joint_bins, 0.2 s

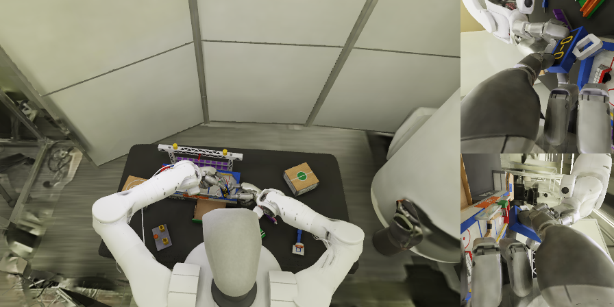R joints 74 -42 -7 94 -22 -1 -4, 428 39 162, -27 95 -16, -74 -9 67, 11, tips -45 -81 193, -43 -98 193, -28 -73 99, -8 -77 94, 10 -84 84. L joints 100 -48 -19 94 -19 14 -26, 455 56 194, -37 -74 -55, 73 13 -67, 12, tips -45 82 191, -45 102 189, -28 77 99, -7 79 94, 11 85 83. Camera -85 15 1320, 54 2 -84, 7 -100 2

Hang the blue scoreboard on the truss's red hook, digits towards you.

128 128 128 128 128 128 128 72 125 133 131 126 123 130 128 128 128 128 128 128 128 128 128 128 128 128 128 128 128 128 0 128 128 128 128 128 128 128 128 128 128 128 128 128 128 128
